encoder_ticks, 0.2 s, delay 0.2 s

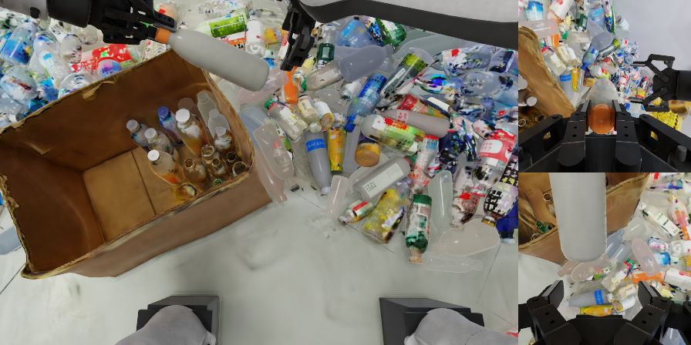R joints 12 17 19 -101 9 124 -107, 558 62 473, 0 26 -97, 100 -5 -1, 85. L joints 5 4 12 -116 -54 98 -11, 548 279 528, 8 -81 -58, 2 -58 81, 25. Camera 172 104 938, 29 2 -96, 1 -100 -1
2186,2240,2264,900,2151,3462,835,85,2111,2095,2188,724,1431,3165,1923,25

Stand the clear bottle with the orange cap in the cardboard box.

2198,2208,2217,748,2095,3543,1078,85,2139,1963,2206,679,1701,3243,1758,0
